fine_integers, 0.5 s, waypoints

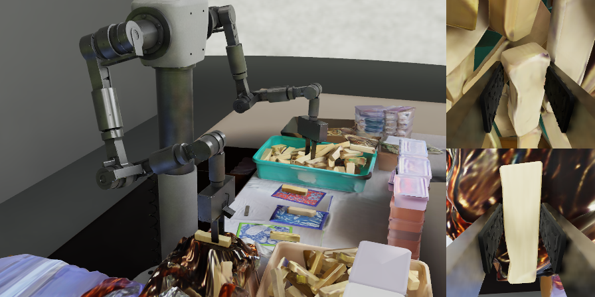R 340 -414 126, 1 0 -100, -8 -100 -1, 30. L 444 500 82, -1 -3 -100, 75 -66 2, 34. Base. Camera 837 -1674 910, -33 88 -34, 93 36 0
33952,-41399,12611,-31339,1325,-158,2961,44375,50031,8190,28389,12829,-327,3368,0,0,0

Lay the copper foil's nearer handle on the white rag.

32947,-39115,17555,-31179,4136,49,0,44167,48806,13340,29454,10441,-747,0,0,2,16
